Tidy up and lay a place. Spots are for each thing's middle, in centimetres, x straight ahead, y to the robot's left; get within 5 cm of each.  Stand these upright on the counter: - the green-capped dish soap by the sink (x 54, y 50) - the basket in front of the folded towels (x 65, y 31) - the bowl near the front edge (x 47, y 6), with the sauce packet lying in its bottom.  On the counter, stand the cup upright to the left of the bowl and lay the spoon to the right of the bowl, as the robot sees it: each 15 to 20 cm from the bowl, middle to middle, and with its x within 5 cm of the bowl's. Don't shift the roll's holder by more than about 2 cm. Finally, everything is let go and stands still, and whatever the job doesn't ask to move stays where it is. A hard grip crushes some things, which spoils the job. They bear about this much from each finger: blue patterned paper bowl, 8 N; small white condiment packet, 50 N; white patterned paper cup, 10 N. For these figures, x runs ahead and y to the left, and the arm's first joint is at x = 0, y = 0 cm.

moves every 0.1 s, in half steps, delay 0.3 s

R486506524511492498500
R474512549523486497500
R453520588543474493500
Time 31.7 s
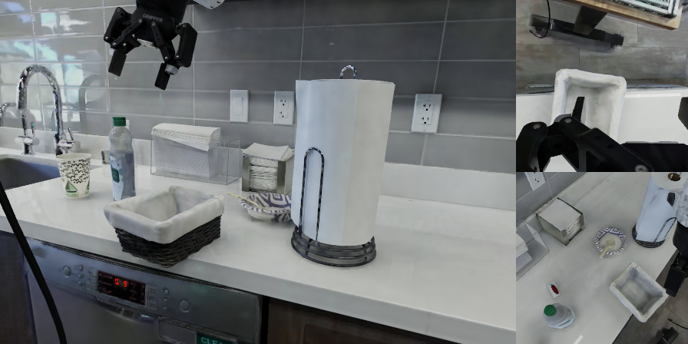C514 R451501379471594482409478535088e399428297

R433524612555466492500
R420526623564460490500
R416526624568458491500
R416526624570458489500
R418528623570458489500
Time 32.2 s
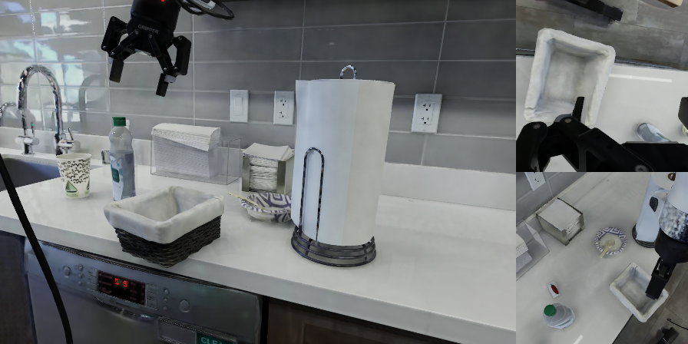C514 R444505397475597500404476516088e399429295

R421528621570458489500
R423528622570458489500
R425526620568458489500
R429526619566458489500
R448524603554466490500
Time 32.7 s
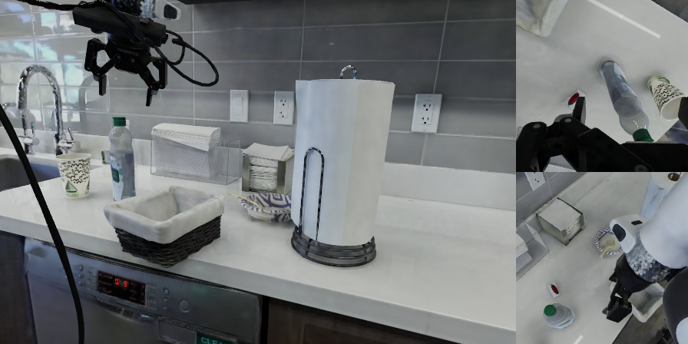C514 R429511423477590536403482482088e401429291

R464524586543472491500
R486516554527482492500
R499506531516490493500
R507498516509494496500
R508490510509496498500
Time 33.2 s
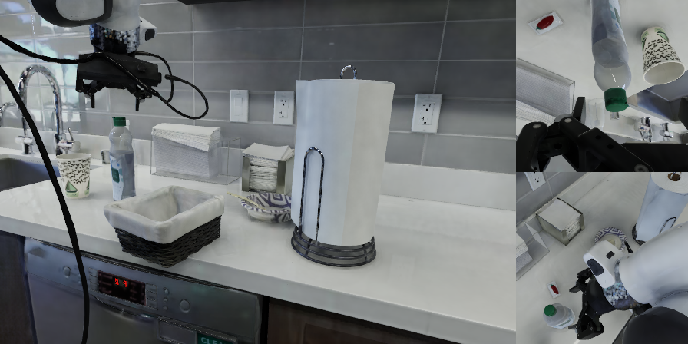C514 R416515441470576558409496459088e407429295

R506488510507498497500
R506490510506498499500
R503490507
R503492505
R501496504
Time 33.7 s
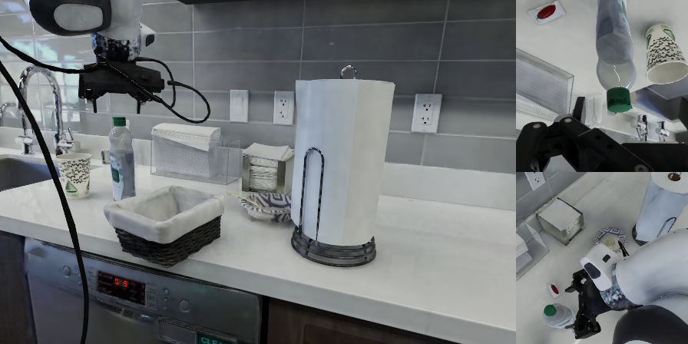C514 R417516442471575559410499457088e408428297

hold
hold
hold
hold
hold
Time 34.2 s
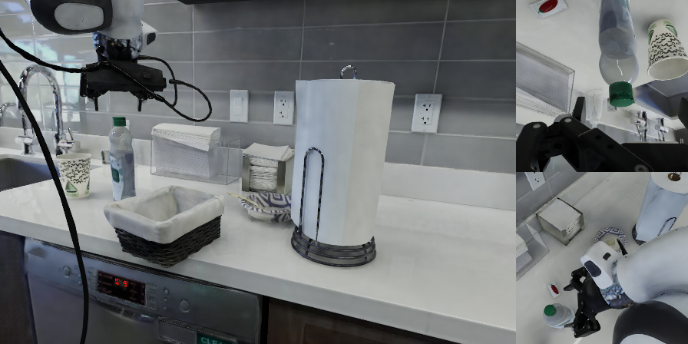C514 R417514443470574560410499456088e409428298

R501520506
R501540515
R496562526
R492578535
R486584544
R484582552
R486574554
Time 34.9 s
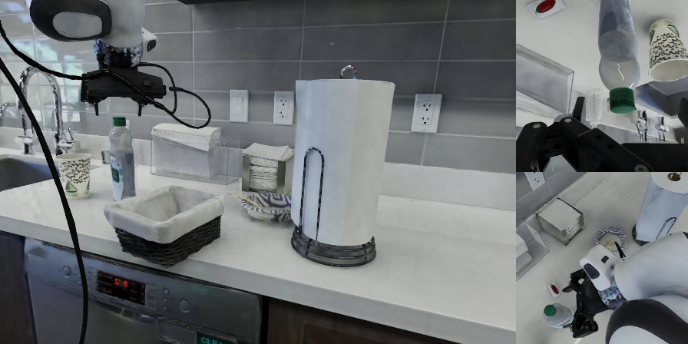C514 R416520445469573561410498456088e409428303

R488566553
R495544540
R500524527
R505508515
R504500509
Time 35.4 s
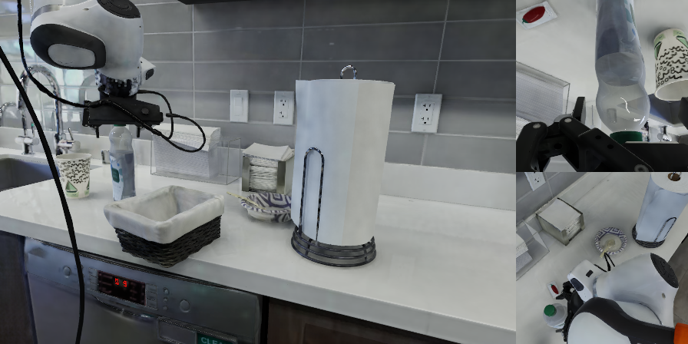C514 R412533452469574560410498456088e409428316

R503498505
R503498505
R502500502500500498460
R500502502500500498460
R500502502500500500460
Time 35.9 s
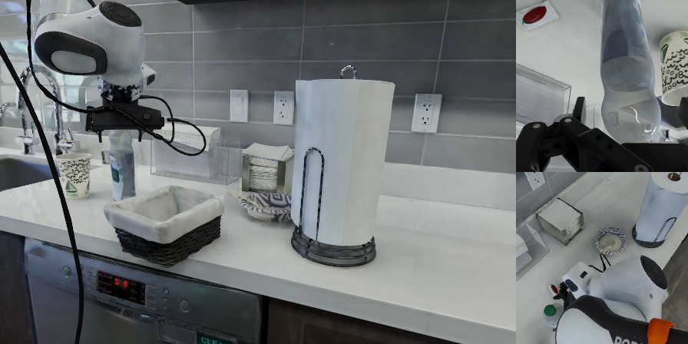C514 R412534454470574560410499456088e408428320

R500504500500500500460
R500502500500500500460
R500502500500500500460
R500504498498500500460
R500504498498500500460
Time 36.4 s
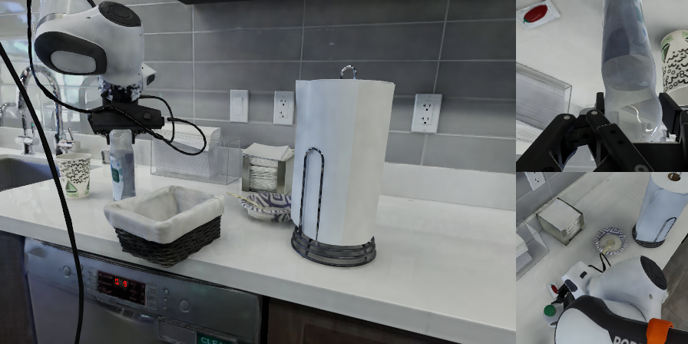C514 R412534454470574561410499457049e408428321

R500504498498500500460
hold
hold
hold
hold
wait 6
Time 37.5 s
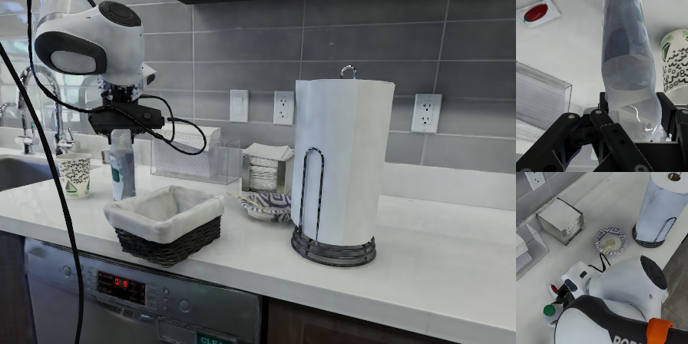C514 R412534454470574560410500456049e408428321

hold
R500482500
R500462500
R499452522500496500490
R497442547503494503490
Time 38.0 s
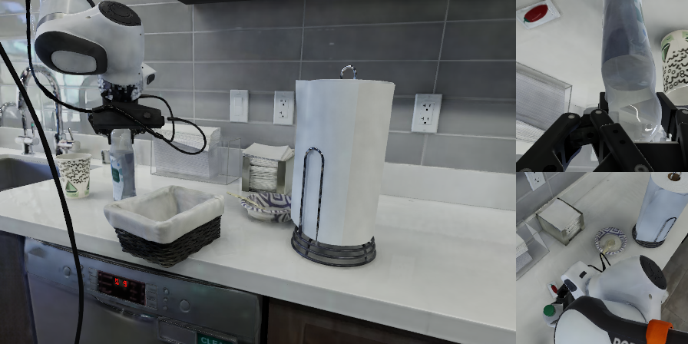C514 R412534454471575560410500456049e408428321

R493440595505492505490
R487442637507490506490
R475448671507488506490
R463458687507488506490
R437462683505486505490
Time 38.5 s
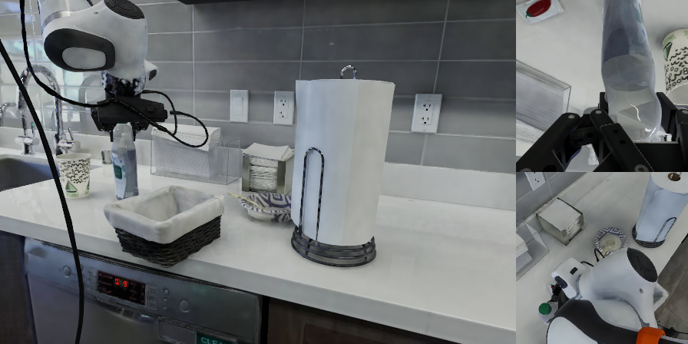C514 R412532460470577557412500453049e406430327

R413462675505484505490
R379458644507482506490
R355450614507482506490
R337444573508484508490
R326438542508486508490
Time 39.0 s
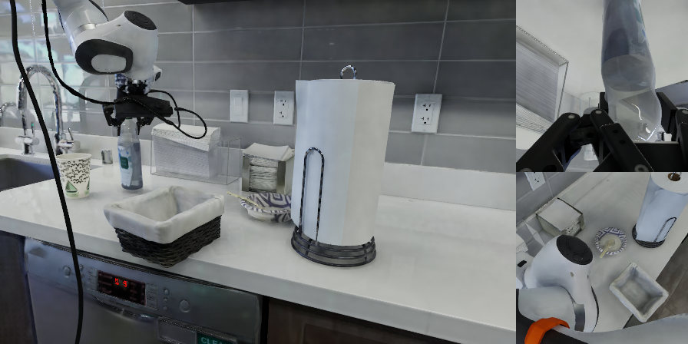C514 R402533487465577553417500445049e401436346

R333440519508488508490
R347444506509490506490
R390458505509492506490
R428472508509494504490
R467484511507498504490
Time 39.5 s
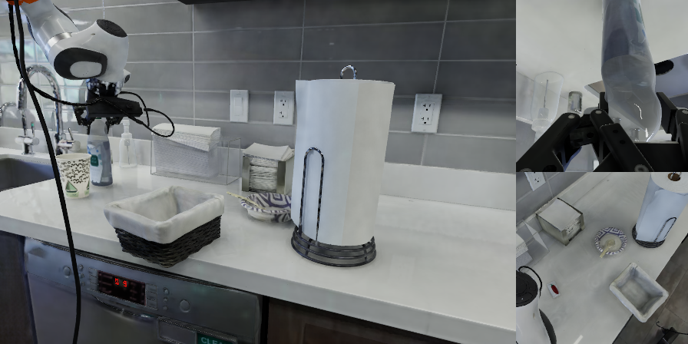C514 R371534494458577548423499436049e394441354

R487498511507500506490
R491498512507500506490
R490498510507500506490
R490498510505500503490
R490500510505498503490
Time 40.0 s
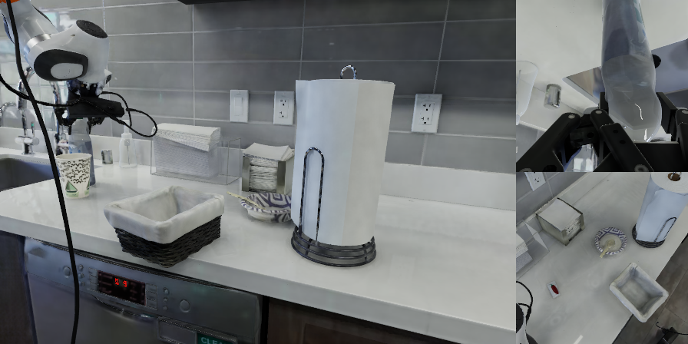C514 R363534493457576548425499434049e392441354

R490500508505498503490
R490500508505498503490
R498500500505498503540
R506500491505498503540
R506500491505498503540
R504494493505498503531
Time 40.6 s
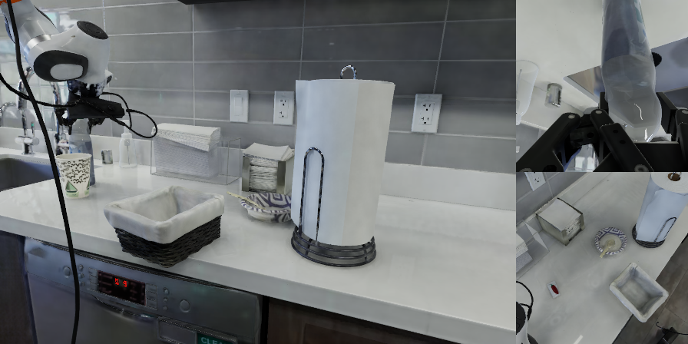C514 R363534493457576549424499435049e392442355

R497478495507498504522
R492468498507498504512
R490466498509498504500
R490466498509500504500
R493468496507500504500
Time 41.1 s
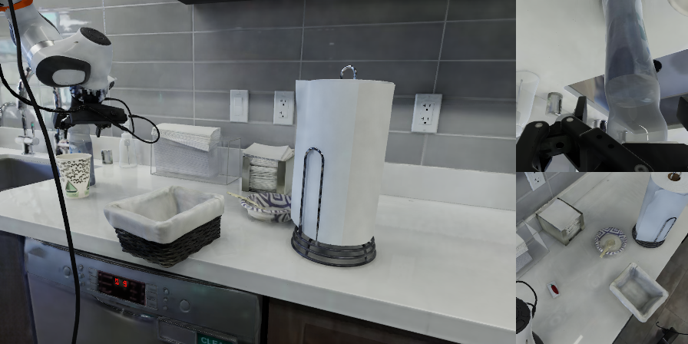C514 R365539492457577547425498434089e392442356

R495472495
R500482492
R502494490
R502502492
R501506496
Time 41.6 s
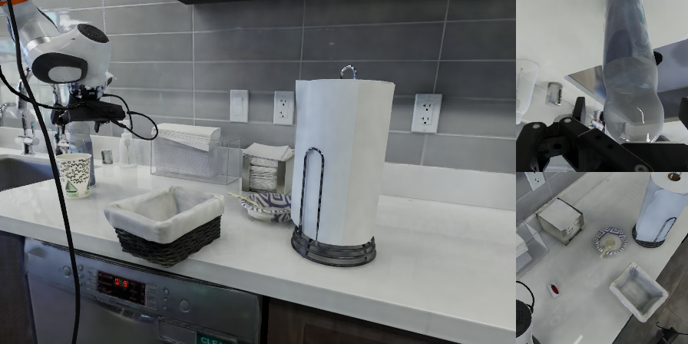C514 R364534493456574550425500434089e393441354

R500506500
hold
hold
R499500504
R499500504
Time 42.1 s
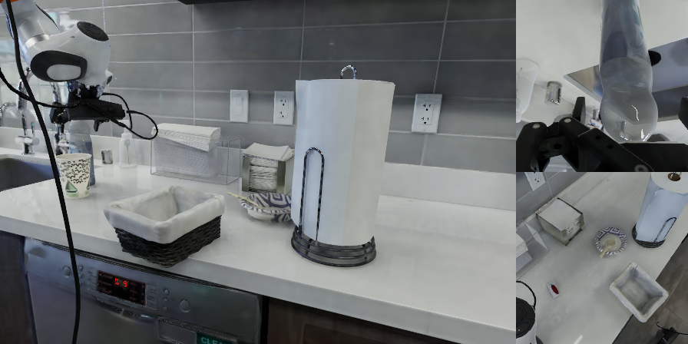C514 R364534492456574550425500434089e393440352

R499500504
R499500504
R499500504
R499500504
R499500504
R499500504
R499500504
R499500504
R513478489
R529458472
R544434453
R557418431
R556428427492494498500
R550444427489488495500
R575478425486482491500
R602508423483480486500
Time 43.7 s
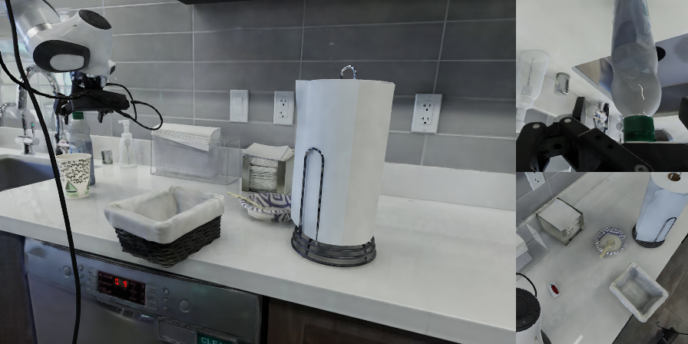C514 R370524489457574552425503434089e396437348

R634536416481478483460
R651550414484474482460
R658554411484472482460
R656554411484470480468
R654552410484468480478
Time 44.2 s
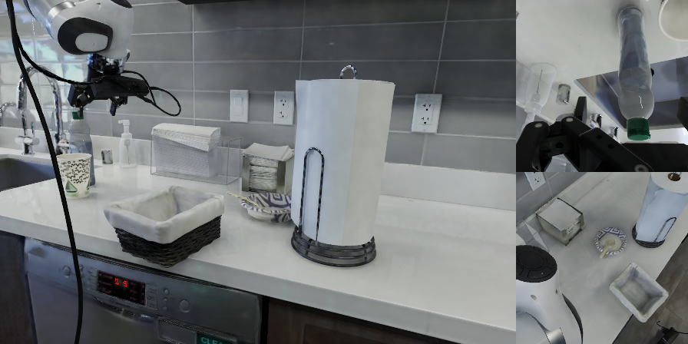C514 R389523480459581543433505426075e402433341

R649552413485468478488
R651552416485466478500
R650556420485468478500
R651558422482468479500
R654558427482468479500
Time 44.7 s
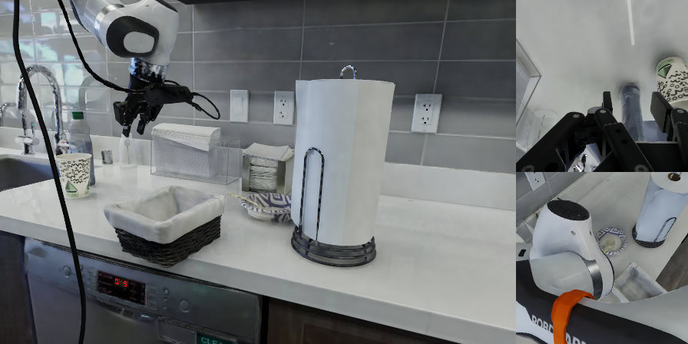C514 R420533467465589530448508415043e408434341

R655558431482468479500
R658556436482468479500
R658556436482468479500
R660554438483468478500
R658552438482468479500
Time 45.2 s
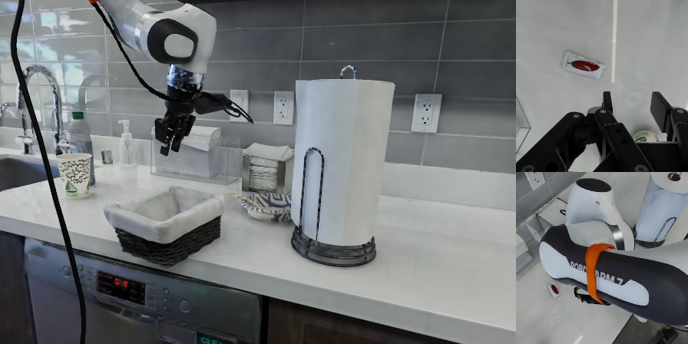C514 R449543453474595517465507407043e413436344

R656552439482468479500
R631542448483474484500
R608534457485478486500
R566520472487486493500
R534510485491490496500
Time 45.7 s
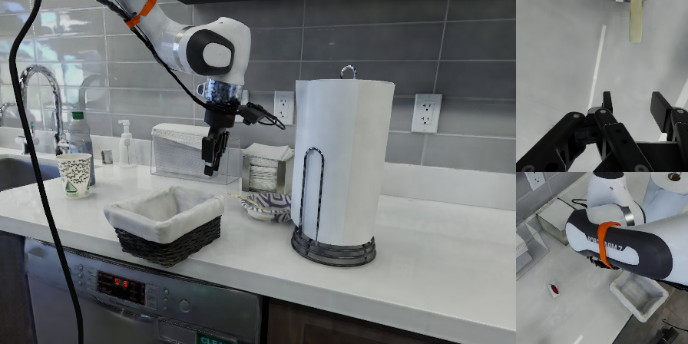C514 R478552442486599507483504402043e418440350

R514502491492494498500
R508498492494496501500
R505496489494498501500
R505498489494498501500
R505498489
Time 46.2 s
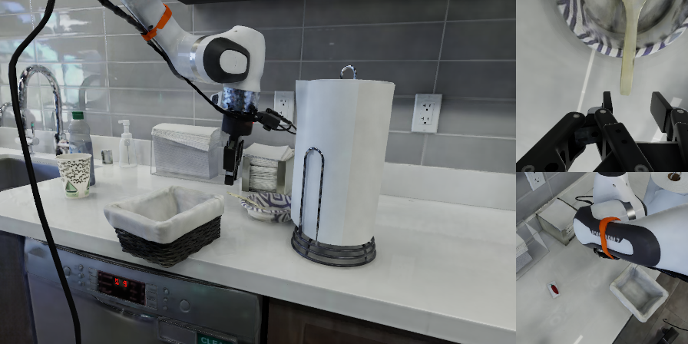C514 R485555440490599504489502401043e421442354

R506500493
R503500497
R502502498
hold
hold
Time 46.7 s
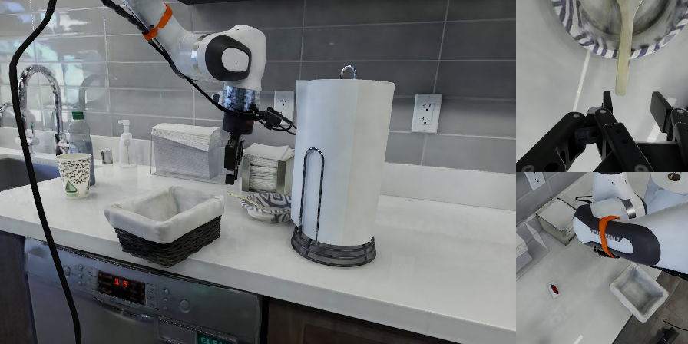C514 R486555439489599501490500401043e421443354

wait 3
R503512503500508500500
R509526506500516500500
R509542506500516500500
R508552510502514500500
R507556514504512501500
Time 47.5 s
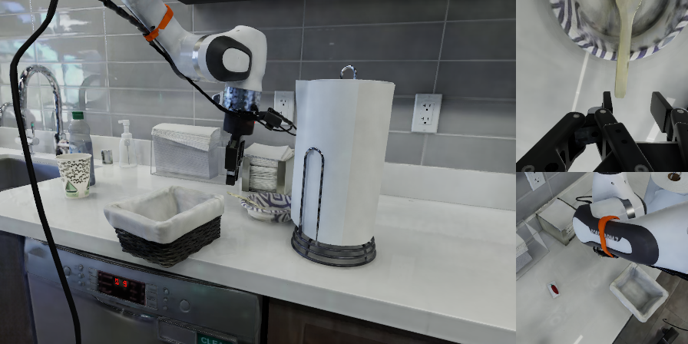C514 R486556439490599500489499401043e421444355

R505554515506510501500
R503538515506508501500
R501522515506508501500
R501510515508506502500
R500502516508506502500
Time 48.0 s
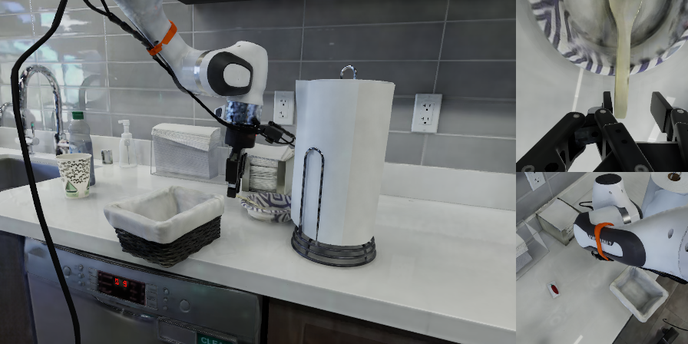C514 R487565438490599498486496401043e422446358

R500502516508506502500
R498502516508506502500
R499504512506506501460
R499504506504504501460
R498504502502504500460
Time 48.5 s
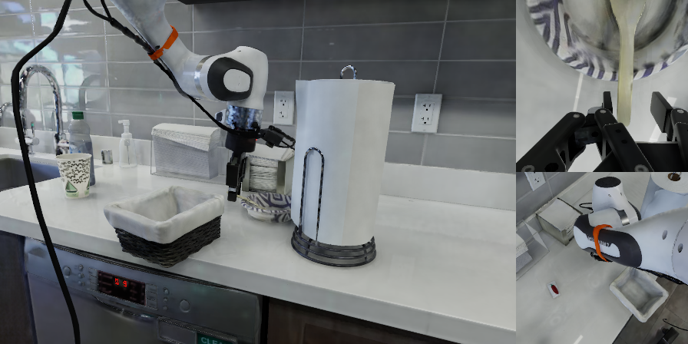C514 R487566439490599499484498401043e422447359

R498504500500502500471
R496502499500502500481
R497502497500500500488
R497502497500500500488
R497502497500500500488
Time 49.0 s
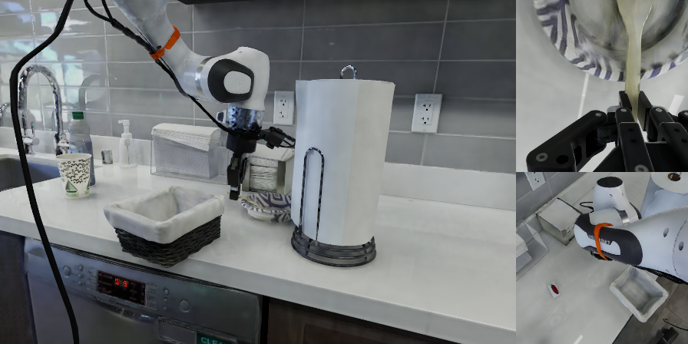C514 R488566440489599501483500401013e423447359

R497502497
R497502495
R497502495
R497502495
R497502495
R497476495
R499450496
R499424496498504500490
R497404495498506500490
R497410485492526498490
R500424475487546495490
R502456457481562492490
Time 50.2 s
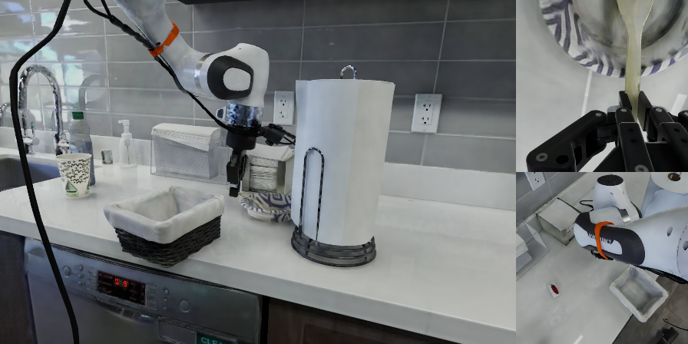C514 R487561441489599503481501402013e422446357

R499482442479570491490
R498502430479574491490
R499510424479576491490
R507510426482576490490
R512508429482576488490
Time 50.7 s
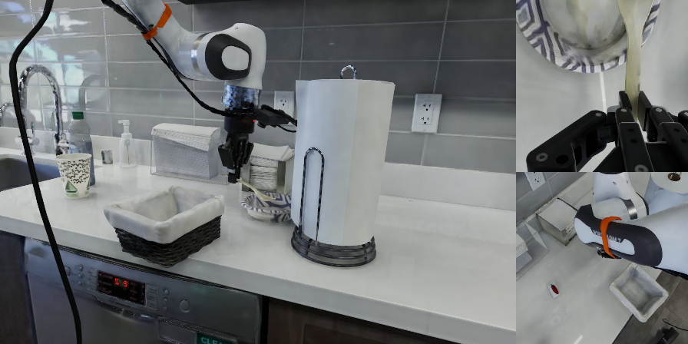C514 R487555436492600499446495416013e420442353

R518506432482578488490
R521506435483578486490
R526506438483578486490
R530508441483576486490
R536510443483576486490
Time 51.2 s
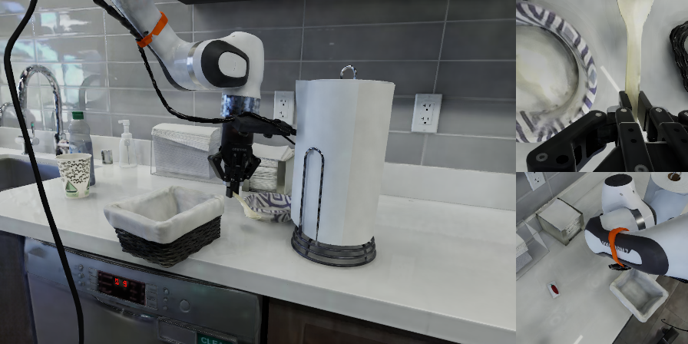C514 R488561423493599491412490454013e419441352

R544512444483576486490
R547520449480576487490
R545526457480576487490
R533528473482566490490
R522530486483556492490
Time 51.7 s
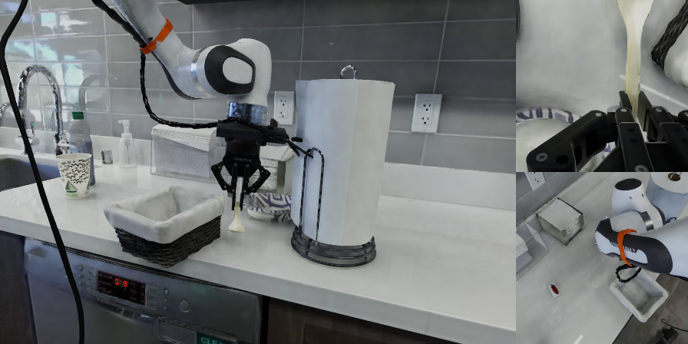C514 R493565413493599485400493503013e419441353

R517532498489536495490
R517534506491520496490
R518520510495510497490
R522508513497504497490
R521496515
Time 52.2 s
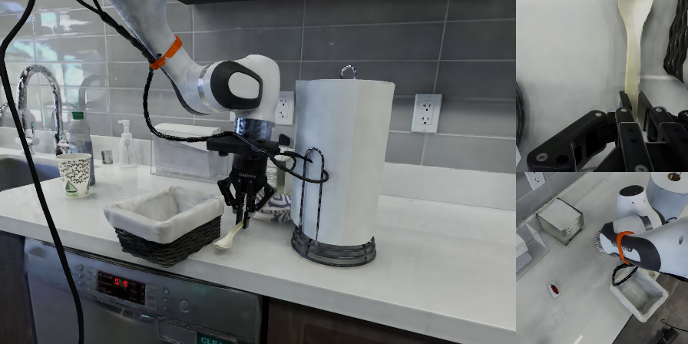C514 R494573407491598481406498535013e420444357

R520494513
R520494513
R520494513
R518494510498500498518
R511496507498500500518
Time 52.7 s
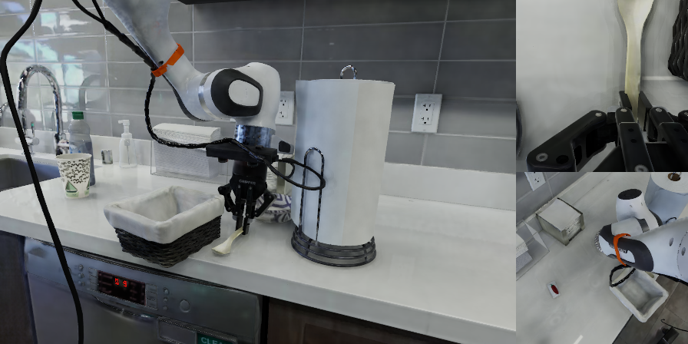C514 R495575407491598480407499536013e420446359

R504496501498500500518
R498496498498500502509
R497496495
R497496495
R497496497
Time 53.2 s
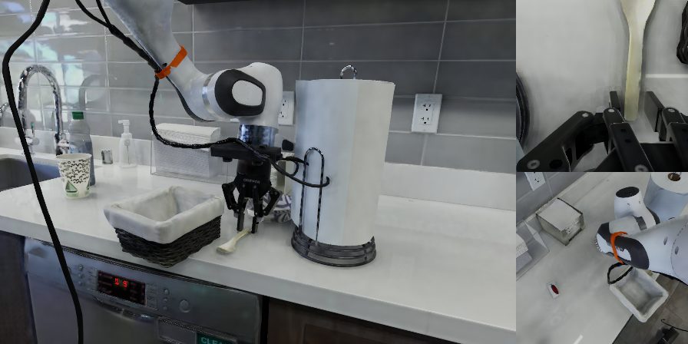C514 R498575409492598480407500536031e421448361

R497498497
hold
hold
hold
hold
